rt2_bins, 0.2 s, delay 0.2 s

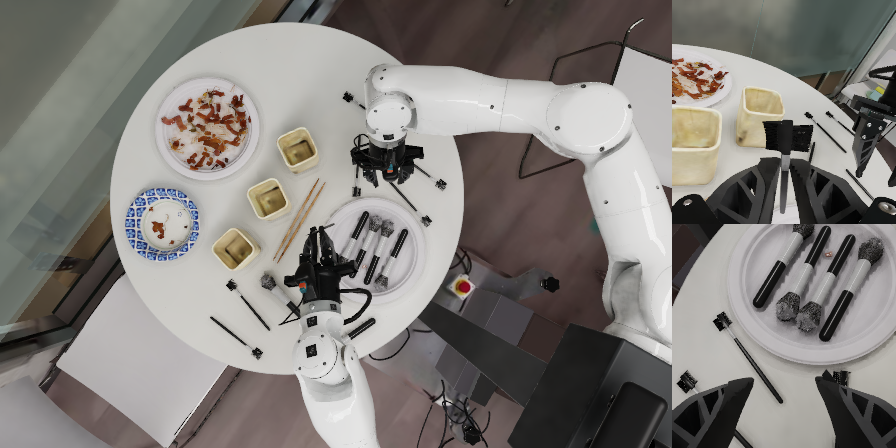R 429 -218 133, -31 32 -89, 84 54 -10, 42. L 508 -44 223, 50 -72 -48, -67 -67 31, 4. Camera 457 -30 1112, 3 -5 -100, -87 -49 0

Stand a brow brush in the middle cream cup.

0 118 117 124 122 116 151 136 149 127 134 136 133 138 255
